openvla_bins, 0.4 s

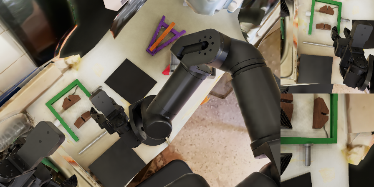R -144 46 1028, -44 -26 86, 75 -64 19, 40. L -197 161 687, 19 3 98, 74 65 -16, 105. Camera 1040, 0 -31 -95

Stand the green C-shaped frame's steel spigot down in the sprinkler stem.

122 124 141 128 128 128 91 128 128 128 128 128 128 255
